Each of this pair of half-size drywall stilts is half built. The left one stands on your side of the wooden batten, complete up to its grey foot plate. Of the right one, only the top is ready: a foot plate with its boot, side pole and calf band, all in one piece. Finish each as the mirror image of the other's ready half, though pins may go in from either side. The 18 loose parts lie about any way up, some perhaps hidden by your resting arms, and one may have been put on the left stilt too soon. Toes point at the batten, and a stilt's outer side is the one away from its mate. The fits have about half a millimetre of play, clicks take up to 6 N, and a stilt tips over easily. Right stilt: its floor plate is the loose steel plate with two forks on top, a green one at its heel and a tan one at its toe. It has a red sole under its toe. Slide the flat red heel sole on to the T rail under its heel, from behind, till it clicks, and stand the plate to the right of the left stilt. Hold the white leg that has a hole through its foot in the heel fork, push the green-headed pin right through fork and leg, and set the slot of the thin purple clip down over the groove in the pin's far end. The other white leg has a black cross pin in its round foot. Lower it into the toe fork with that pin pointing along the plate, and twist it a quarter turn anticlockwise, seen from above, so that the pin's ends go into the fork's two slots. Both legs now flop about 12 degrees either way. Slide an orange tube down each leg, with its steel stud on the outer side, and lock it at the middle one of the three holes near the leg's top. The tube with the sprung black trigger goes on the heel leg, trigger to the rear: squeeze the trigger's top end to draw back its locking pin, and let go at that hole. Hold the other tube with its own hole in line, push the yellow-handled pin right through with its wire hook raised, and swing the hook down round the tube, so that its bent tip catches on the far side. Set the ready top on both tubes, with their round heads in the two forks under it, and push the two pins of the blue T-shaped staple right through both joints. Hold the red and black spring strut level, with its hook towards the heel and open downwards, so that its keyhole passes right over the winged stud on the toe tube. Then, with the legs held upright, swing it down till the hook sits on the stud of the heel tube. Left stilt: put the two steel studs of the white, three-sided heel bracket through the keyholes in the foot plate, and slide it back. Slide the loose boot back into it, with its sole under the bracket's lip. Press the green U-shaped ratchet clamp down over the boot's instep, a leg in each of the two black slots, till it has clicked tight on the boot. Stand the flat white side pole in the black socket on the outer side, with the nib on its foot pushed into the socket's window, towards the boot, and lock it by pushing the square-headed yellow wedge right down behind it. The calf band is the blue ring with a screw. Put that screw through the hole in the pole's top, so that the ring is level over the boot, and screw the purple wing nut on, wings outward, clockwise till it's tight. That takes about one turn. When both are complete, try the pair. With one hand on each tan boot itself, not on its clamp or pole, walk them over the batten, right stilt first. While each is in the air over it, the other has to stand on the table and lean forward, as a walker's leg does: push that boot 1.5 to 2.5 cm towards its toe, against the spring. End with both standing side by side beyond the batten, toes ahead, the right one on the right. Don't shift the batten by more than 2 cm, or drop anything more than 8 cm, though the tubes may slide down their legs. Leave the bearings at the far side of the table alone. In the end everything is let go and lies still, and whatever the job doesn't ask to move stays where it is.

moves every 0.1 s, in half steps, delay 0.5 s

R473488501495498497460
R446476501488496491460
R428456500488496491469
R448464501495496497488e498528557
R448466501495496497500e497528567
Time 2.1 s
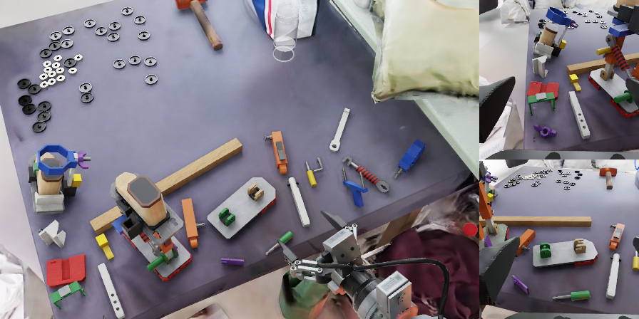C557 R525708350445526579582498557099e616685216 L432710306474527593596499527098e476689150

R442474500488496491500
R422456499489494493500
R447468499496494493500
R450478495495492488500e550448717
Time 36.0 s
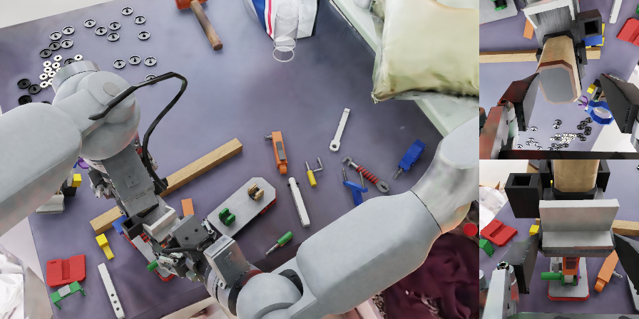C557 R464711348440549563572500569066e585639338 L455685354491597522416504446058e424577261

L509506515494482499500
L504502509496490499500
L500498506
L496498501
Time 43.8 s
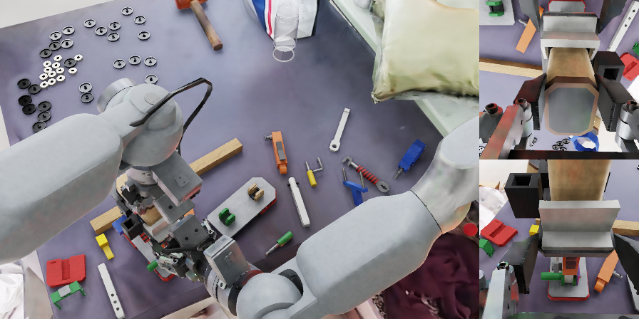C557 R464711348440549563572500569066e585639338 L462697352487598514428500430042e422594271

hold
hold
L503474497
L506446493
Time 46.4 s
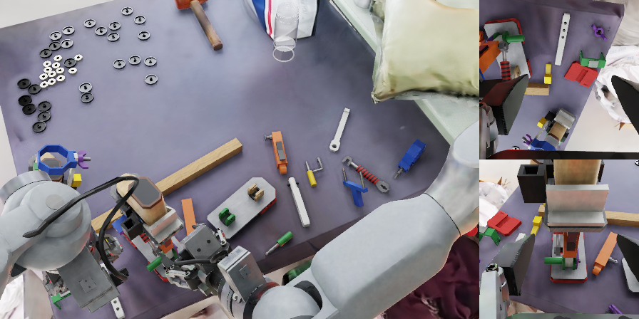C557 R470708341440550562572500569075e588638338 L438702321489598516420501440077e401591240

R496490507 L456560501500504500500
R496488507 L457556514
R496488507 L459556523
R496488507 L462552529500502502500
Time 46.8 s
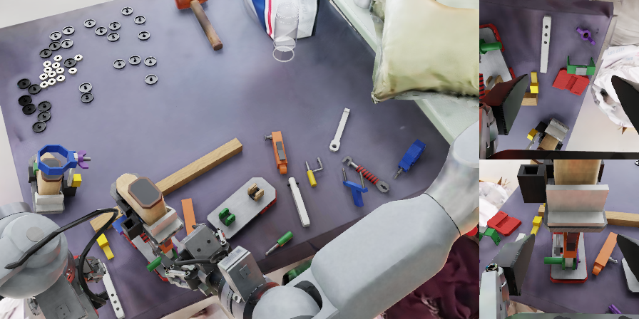C557 R470708341440550562572500569075e588638338 L430713317490598515417500444077e397597236

R497490505 L475534518
R497494503 L481526518
R498496501 L484524521
R498496501 L482524520
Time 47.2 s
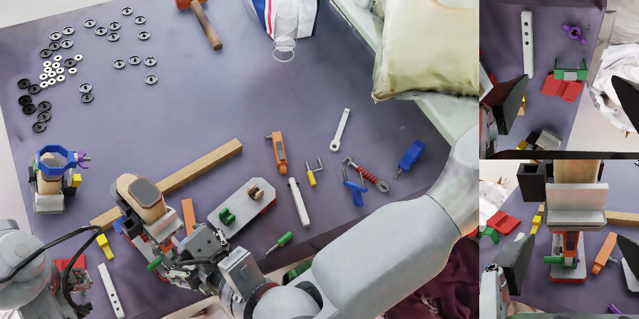C557 R470708341440550563572499569075e589638337 L422725318491598516416501446077e395604236

R498496501 L485518517
L488516515
L490512514
L491510512
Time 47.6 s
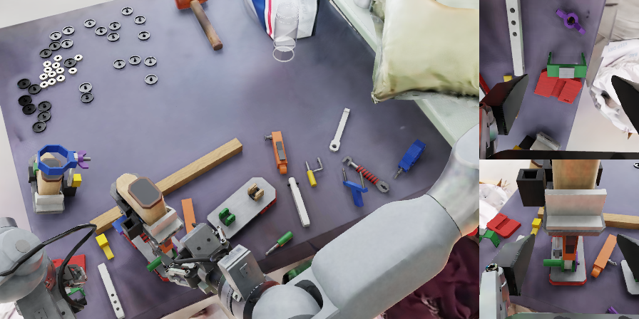C557 R470708342440549563572500569075e589638337 L417732322490598516415500447077e396608240

L493510511
L493512511
L494510509
L496506507
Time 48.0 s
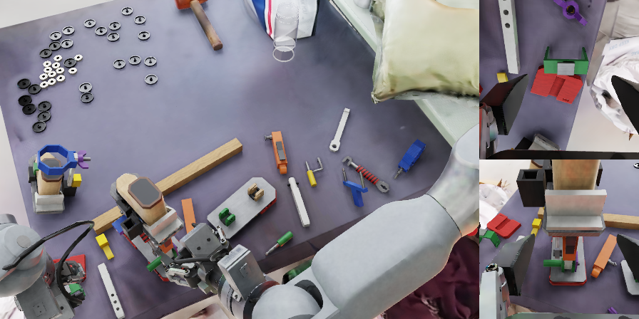C557 R470707342440549563572500569075e589638337 L415736325490598516416500446077e397610243

L499502504
hold
hold
hold
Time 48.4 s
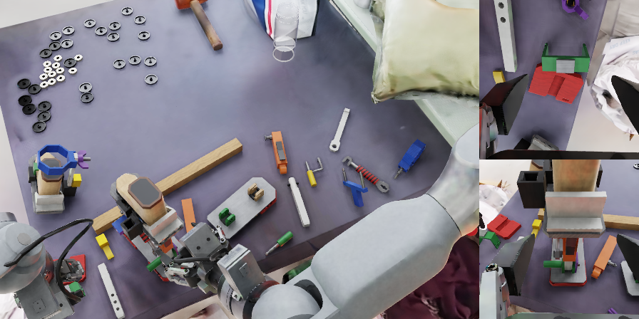C557 R470707342440549563572500569075e589638337 L413738327490598516416500446077e397611245

L500520506500504500500
L502536509
L501530502
L497524503
L497522505
L497524503
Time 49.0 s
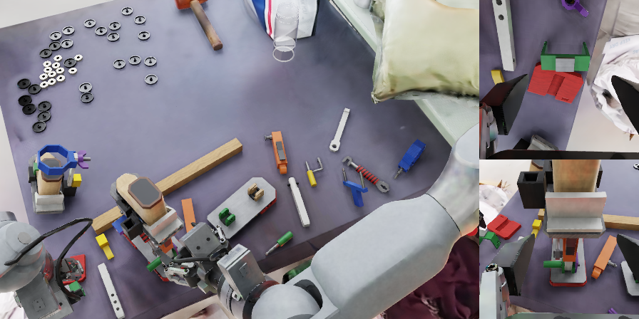C557 R470707342440549563572500569075e589638337 L413739328490598516415500447077e398612246

L495516503
L495514503
L495514503
L496516501
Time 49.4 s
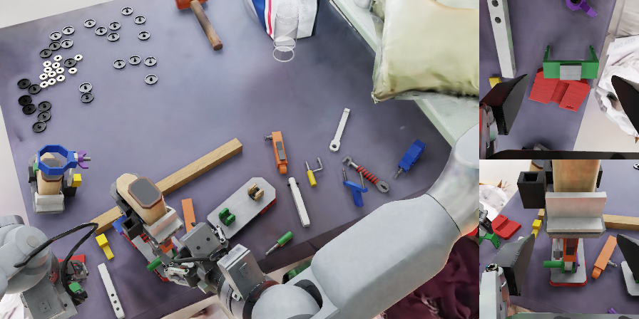C557 R470707342440549563572500569075e589638337 L414744329490598516415500448077e398615248

L496516501
L498514501
L498508501500500502466
L496502501500500502466
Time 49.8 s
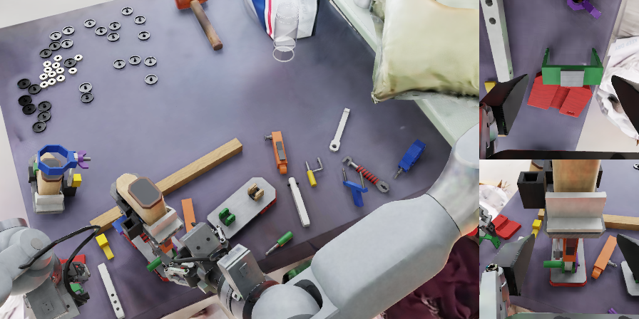C557 R470707342440549563572500569075e589638337 L414748330490598516415500448077e399617250

L496500501500500500476
L498502500500500500488
L498502500500500500488
L496502499500500500488
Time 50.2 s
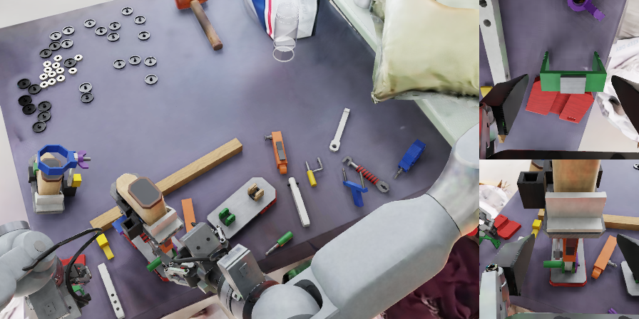C557 R470707342440549563572500569075e589638337 L413750330490598516415500448073e400619251

L496500499
hold
hold
hold
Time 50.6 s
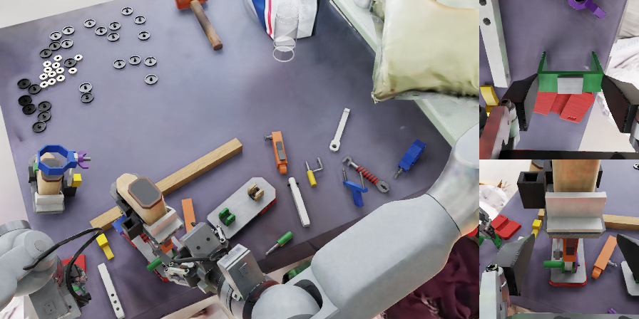C557 R470707342440549563572500569075e589638337 L413750330490598516415500448057e400619251

hold
R515492500504488509500 L499474498
R527484501506476518500 L500446500
R543494503505478514500 L505426512
R535494501505480514500 L514426520502500500490
R527494499503482511500 L512436519
R530498504504484509500 L512436519502498500490
R526494504505482512500 L513432522
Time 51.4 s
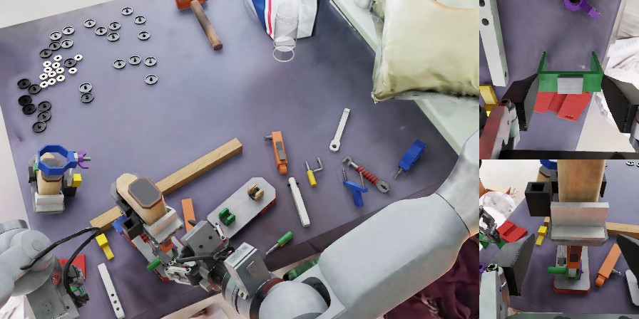C557 R470704342433544560567502574075e594637336 L412748329490598515415499448057e399617250

R527498507503484511500 L514428526501498502490
R519502507502492507500 L510456517
R514502510502490507500e530502481 L510456517e501486496
R513498505503482511500e533502477 L511444515502498500490
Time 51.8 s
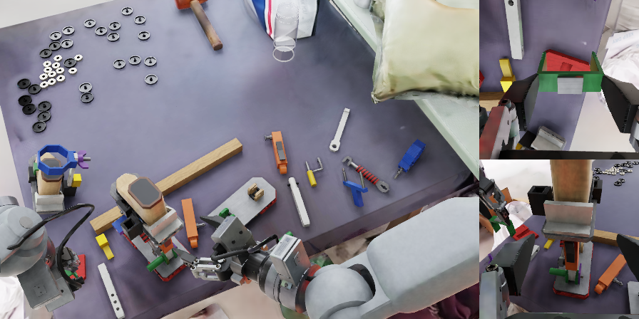C557 R476702342421534550555506583075e611633331 L414734332490598516415499447057e399610248

R522500520505484512500 L513426528
R515504514503492505500 L508454517
R511508515503492505500 L508456517
R507504512503484511500 L510444519500498502490
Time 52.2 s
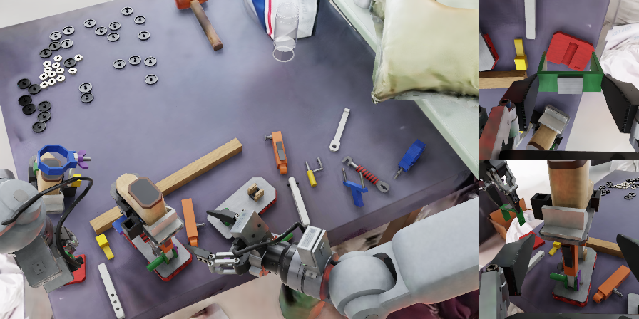C557 R479700342413526542545507589075e619631327 L415723336488598516416499446057e400604248

R513508524503482511500e511518488 L512426532503496503490
R511512530503484511500e506526491 L516428533
R505508536505484514500 L517432531502496500490
R501512535505484512500 L520432536504496501490
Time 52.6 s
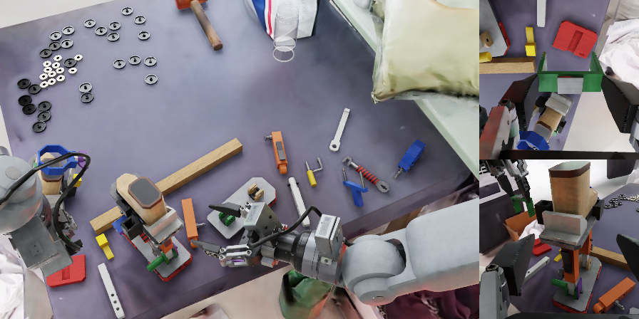C557 R481699344408518533535508593075e623631324 L417712339488598517417499445057e401600247

R500514539505484512500 L523434539504494501490
R496514540505482512500e479548501 L529438538502494500490
R495516544506484510500e478560498 L531440541502494500490e526486529
R495514550505486512500 L531440539502494500490e526486527
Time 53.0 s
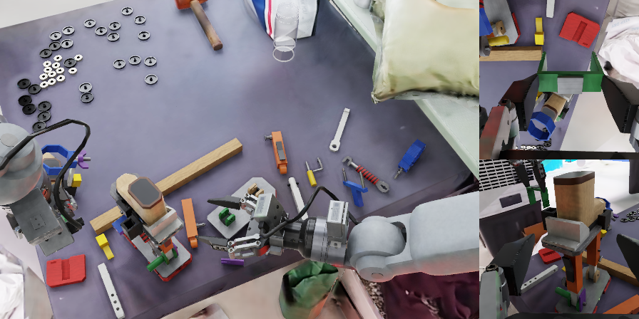C557 R481698347402508521521509597075e624634323 L420699343487598517418499443057e404595249

R492514548505484514500 L536442536502494500490
R492518548505484512500e450568502 L539442535502494500490
R500516533505492505500e478556488 L523462522
R500514541504492509500 L531480522500496498490
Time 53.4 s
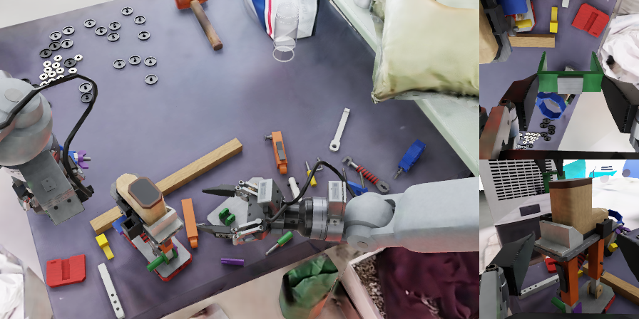C557 R480700353400499506506506600075e618641325 L425687350486598517420499440057e409590254

R492512539505482514500 L552490523497494497490
R491516545505486512500 L559492527e546488538
R501516535e462548486 L545520520498496500490e533498531
R506512518e497534481 L532546512
